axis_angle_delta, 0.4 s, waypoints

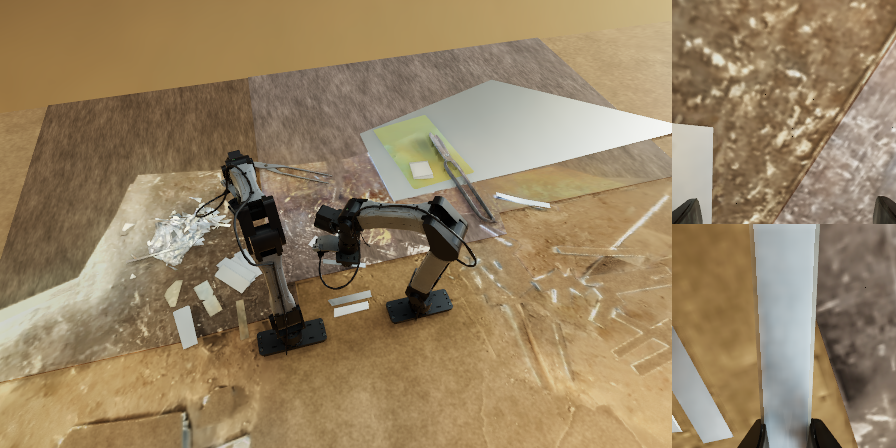R 161 -8 91, 3 3 -100, 95 -32 2, 16. L 388 258 123, 10 5 -99, 47 -88 0, 63. Camera -450 184 1130, 58 -15 -80, -24 -97 0

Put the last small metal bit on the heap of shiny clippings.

right position: -4.9 0.2 -3.2; rotation: -0.14 0.08 0.99 18.4; gripper: 1.1
left position: -3.4 -9.8 1.6; rotation: -0.14 0.29 0.95 6.6; gripper: 6.4
